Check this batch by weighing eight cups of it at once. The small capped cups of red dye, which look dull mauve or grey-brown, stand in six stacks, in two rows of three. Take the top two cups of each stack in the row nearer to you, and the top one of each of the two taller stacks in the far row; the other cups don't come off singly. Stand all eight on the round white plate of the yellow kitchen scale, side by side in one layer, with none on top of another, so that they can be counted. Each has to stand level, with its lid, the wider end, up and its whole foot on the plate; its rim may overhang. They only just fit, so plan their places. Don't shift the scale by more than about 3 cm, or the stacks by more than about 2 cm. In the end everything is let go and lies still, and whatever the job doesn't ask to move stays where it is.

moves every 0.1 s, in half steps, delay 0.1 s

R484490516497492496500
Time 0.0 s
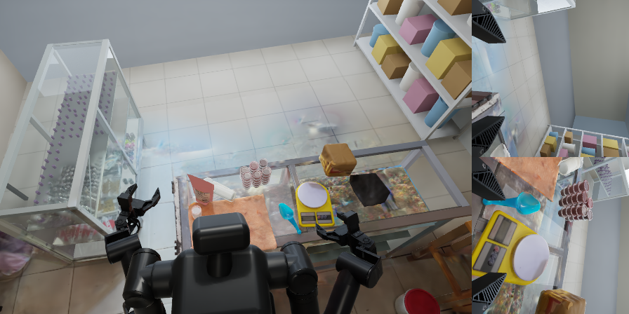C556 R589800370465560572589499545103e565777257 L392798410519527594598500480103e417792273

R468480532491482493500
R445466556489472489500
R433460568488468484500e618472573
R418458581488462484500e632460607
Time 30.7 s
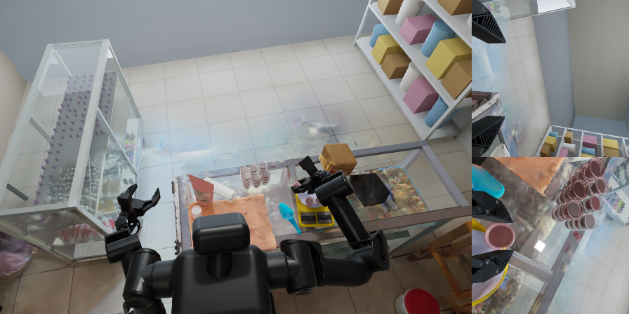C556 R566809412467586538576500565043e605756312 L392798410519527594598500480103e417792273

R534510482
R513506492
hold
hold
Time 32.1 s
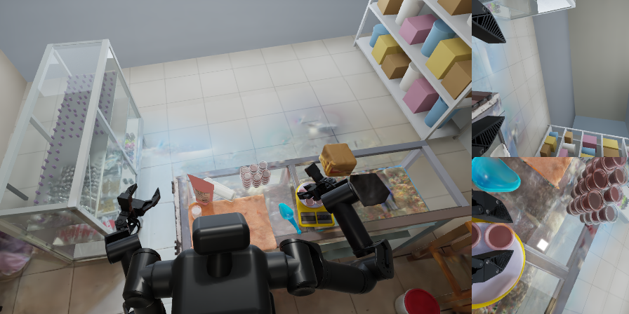C556 R572817409468587539577500564043e606756305 L392798410519527594598500480103e417792273

R502508496
R504506499
R502504498
hold
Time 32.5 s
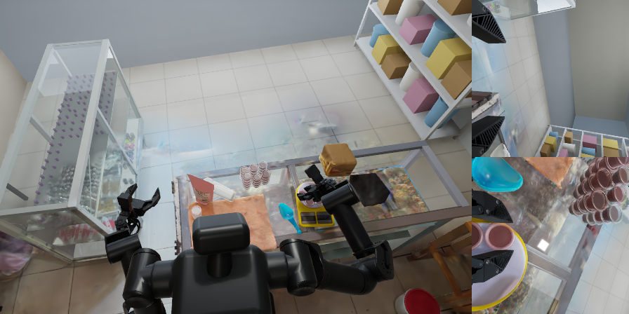C556 R573818408468587538577500564043e606756304 L392798410519527594598500480103e417792273

hold
hold
hold
R500500500500500500533
R500498500500500500533
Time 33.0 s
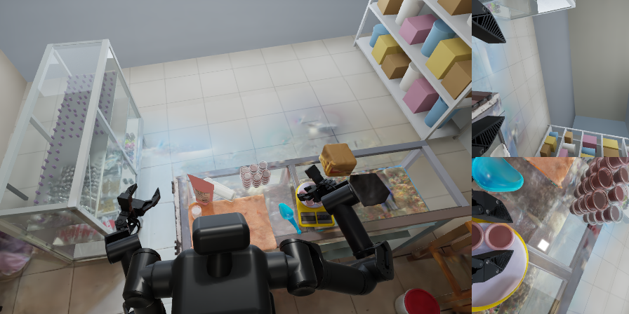C556 R573818408468587538577500564046e606756304 L392798410519527594598500480103e417792273

R500496500500500500526
R500494500500500500510
R500486500
R500478500
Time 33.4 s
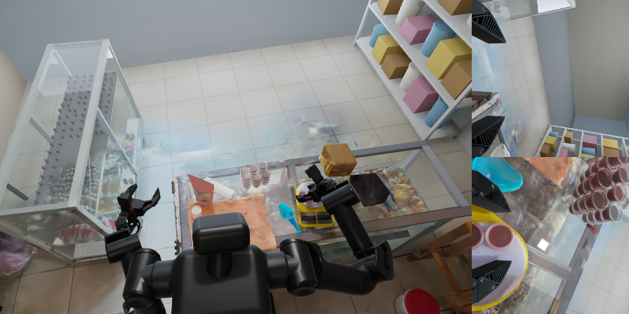C556 R573818408468587539577500563075e606756305 L392798410519527594598500480103e417792273

R477456507
R454440512500496500500
R425434523502490500500
R410440529502490500500
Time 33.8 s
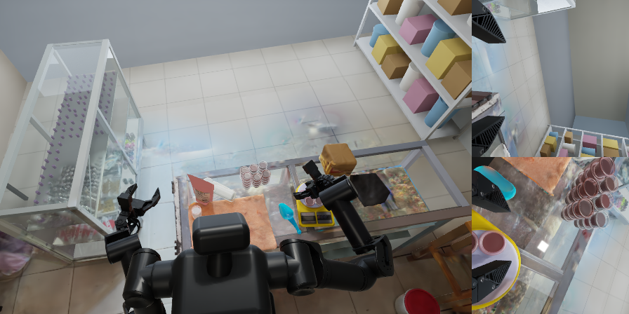C556 R567810409468587537577501564075e605755310 L392798410519527594598500480103e417792273

R389446533502488500496
R375450537504486500500
R366460538504486502491
R364470538502486502492
